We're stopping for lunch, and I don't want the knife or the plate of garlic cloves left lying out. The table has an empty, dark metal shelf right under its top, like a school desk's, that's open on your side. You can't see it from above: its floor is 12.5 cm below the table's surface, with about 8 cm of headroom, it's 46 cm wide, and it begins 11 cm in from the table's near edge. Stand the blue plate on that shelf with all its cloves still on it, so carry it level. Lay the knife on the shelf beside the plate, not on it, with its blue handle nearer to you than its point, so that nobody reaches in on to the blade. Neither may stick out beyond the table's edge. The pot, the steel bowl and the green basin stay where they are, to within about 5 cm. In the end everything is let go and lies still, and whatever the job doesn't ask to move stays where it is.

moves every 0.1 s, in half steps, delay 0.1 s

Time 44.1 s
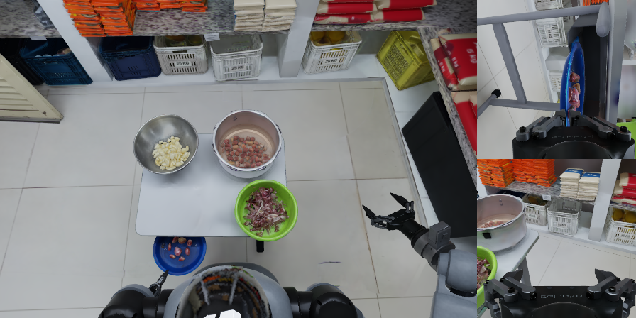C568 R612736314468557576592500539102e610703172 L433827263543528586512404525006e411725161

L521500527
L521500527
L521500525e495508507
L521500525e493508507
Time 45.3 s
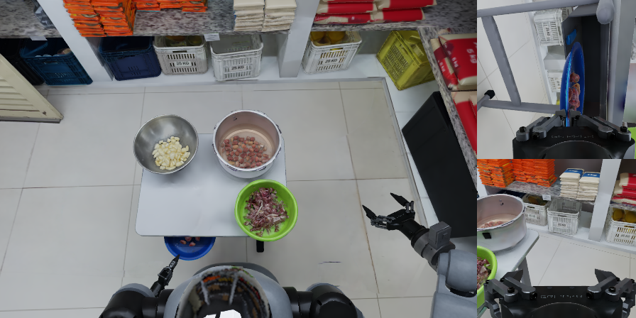C568 R612736314468557576592500539102e610703172 L442827277543528586512404525006e412731164

L521500527e492512512
L521500527e490510512
L521500525
L521500527502498500495
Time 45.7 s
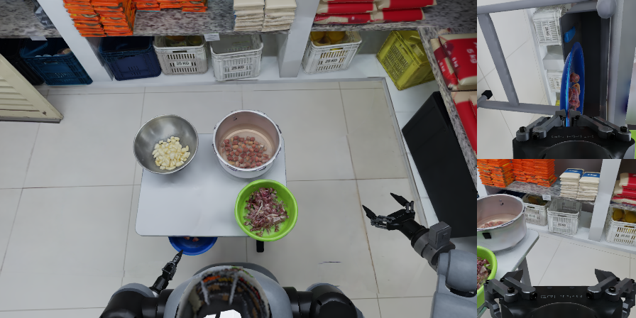C568 R612736314468557576592500539102e610703172 L445828282543528586512404525006e412733165

L519500527
L523500526e496512511
L519500525e490510512
L521498525
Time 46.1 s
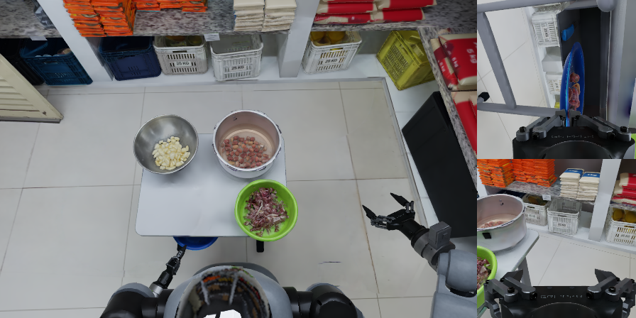C568 R612736314468557576592500539102e610703172 L448828287542527586512404525006e412736167

L519500525
L519500527
L521500527
L521500527
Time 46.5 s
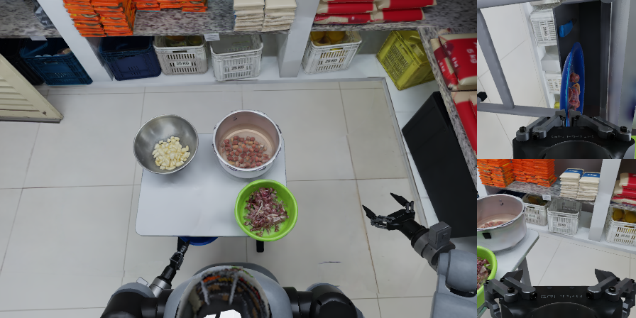C568 R612736314468557576592500539102e610703172 L451828292542527586512404525006e413739169

L521498527
L515498518e490508512
L513500516e488508512
L513504518
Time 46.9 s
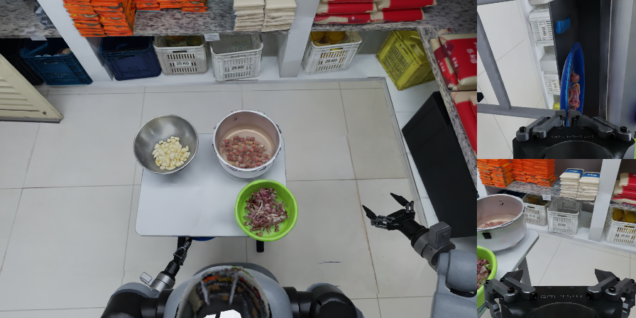C568 R612736314468557576592500539102e610703172 L454828296542527586511404525006e413741171

L516504520
L513504516
L513504514
L510504512
